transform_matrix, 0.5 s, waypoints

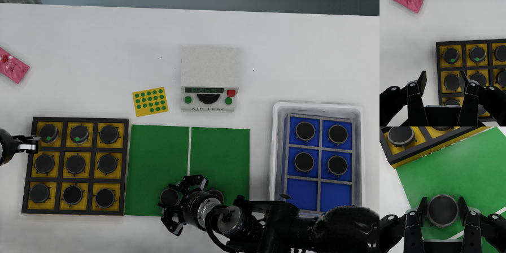R 302 60 22, 27 58 -77, 90 -43 0, 47. L 390 383 125, 37 0 -93, 0 -100 0, 57. Camera 155 0 1101, 28 2 -96, 7 -100 0
right matrix: 0.328 0.904 0.273 0.302 0.692 -0.427 0.582 0.060 0.643 -0.002 -0.766 0.022; gripper: 0.047
left matrix: 0.927 -0.001 0.374 0.390 0.000 -1.000 -0.001 0.383 0.374 0.001 -0.927 0.125; gripper: 0.057

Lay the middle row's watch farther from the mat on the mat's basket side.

right matrix: 0.333 0.900 0.281 0.305 0.695 -0.436 0.572 0.049 0.637 0.004 -0.771 0.042; gripper: 0.057
left matrix: 0.927 -0.002 0.374 0.390 -0.001 -1.000 -0.002 0.383 0.374 0.001 -0.927 0.125
